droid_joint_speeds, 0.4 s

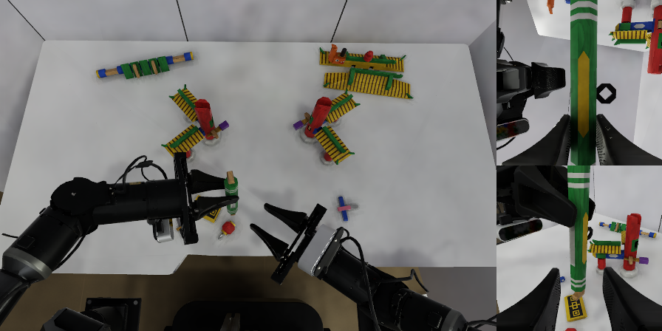R joints 58 67 -19 6 -36 0, 192 -25 208, 57 81 -13, 81 -58 -9, 34. L joints -20 74 -46 -84 56 -78, 231 33 244, 16 -94 -30, 97 20 -11, 20. Camera 121 4 750, 29 0 -96, 0 -100 0

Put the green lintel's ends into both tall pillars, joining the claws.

[0.00, 0.00, 0.00, 0.00, 0.00, 0.00, 0.66, -0.02, 0.00, -0.01, 0.01, -0.03, -0.05, 1.00]
